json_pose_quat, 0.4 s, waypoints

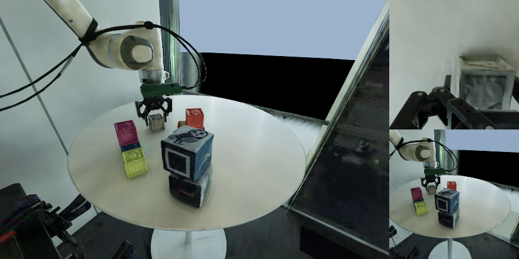R 618 92 29, 0 1 -100, -90 44 0, 74. Camera 237 -361 324, 72 48 -49, 57 -82 3
{"arm": {"position": [0.618, 0.092, 0.029], "rotation": [0.002, -0.528, 0.849, 0.002], "gripper": 0.074}}

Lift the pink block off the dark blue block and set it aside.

{"arm": {"position": [0.603, 0.077, 0.083], "rotation": [0.002, -0.532, 0.847, 0.002], "gripper": 0.079}}
